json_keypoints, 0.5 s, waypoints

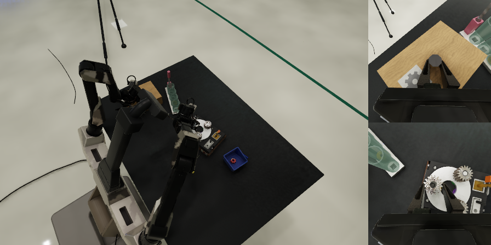R 430 28 93, 61 32 -73, 46 -89 0, 42. L 283 386 83, 61 56 -56, 67 -74 -1, 26. Camera 47 -473 1038, 30 46 -84, 83 -56 -1
{"right": {"points": [356.8, -9.5, 180.4, 415.6, 56.1, 93.1, 444.2, 0.6, 93.0]}, "left": {"points": [209.7, 319.1, 150.6, 298.5, 368.9, 83.0, 267.8, 402.9, 83.3]}}

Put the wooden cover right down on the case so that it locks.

{"right": {"points": [356.9, -8.3, 160.6, 426.6, 38.7, 74.4, 435.7, 20.9, 74.3]}, "left": {"points": [209.7, 318.8, 150.7, 289.6, 378.4, 83.1, 276.2, 393.2, 83.2]}}
